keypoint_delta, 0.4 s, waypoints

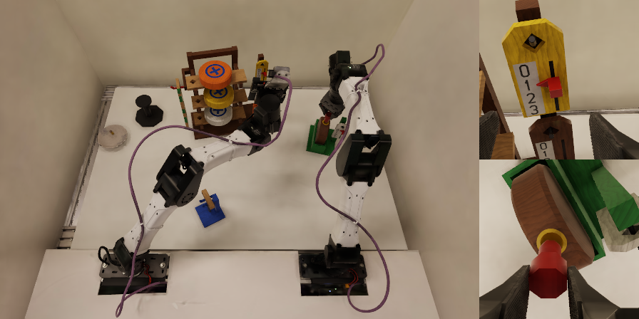R 329 797 657, 28 90 33, 72 4 -70, 22. L 87 677 690, -4 -13 99, 99 11 5, 60. Camera 964, 1 86 50, 100 -1 0

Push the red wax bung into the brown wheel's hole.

R499519504516504475484501507 L500500500504501500496499500
